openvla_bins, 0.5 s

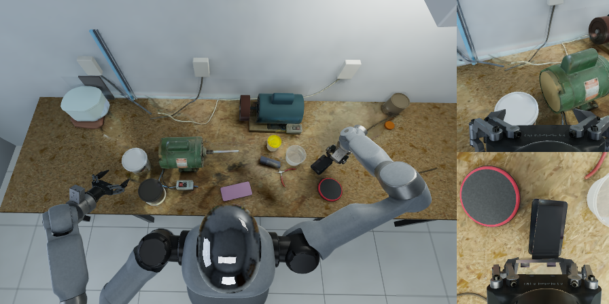R 535 33 1304, 11 28 95, -70 -66 27, 62. L -470 96 1095, 29 -45 84, 93 34 -13, 102. Camera 1336, 0 -38 -92

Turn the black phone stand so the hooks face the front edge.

136 132 129 128 154 192 127 128 128 128 128 128 128 255
